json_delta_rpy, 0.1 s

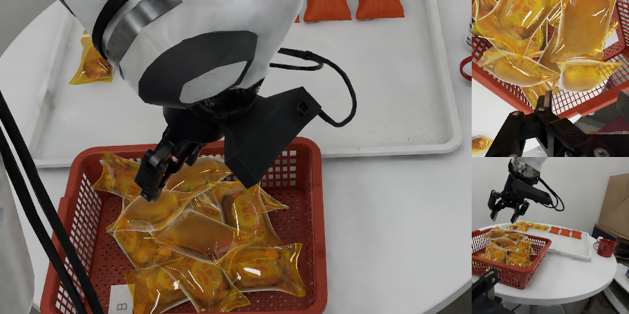R 407 54 177, -4 42 -90, -92 34 20, 73. Camera -97 -209 855, 61 21 -76, 19 -97 -12

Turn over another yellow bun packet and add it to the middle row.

{"arm": {"position": {"x": -0.2, "y": 1.5, "z": -2.4}, "rotation": {"roll": -0.3, "pitch": 0.1, "yaw": 0.1}}}
